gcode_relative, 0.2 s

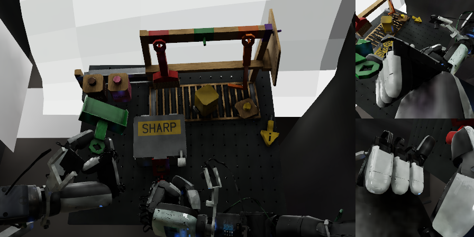R 350 24 79, 45 23 -86, 20 -97 -15, 27, tips 51 106 74, 54 53 78, 28 80 14, 41 79 -2, 54 79 -14. L 402 145 229, 87 -1 -48, -25 -87 -43, 18, tips 39 -95 72, 39 -51 74, 23 -73 15, 37 -72 0, 53 -72 -12. Camera 147 -12 851, 43 0 -90, -4 -100 -2

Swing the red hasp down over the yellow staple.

T1 G91 G1 X-2.5 Y3.7 Z-1.2 A-0.2 B2.8 C-0.1 S33.5
T2 G91 G1 X0.0 Y0.0 Z0.0 A0.0 B0.0 C0.0 S0.0
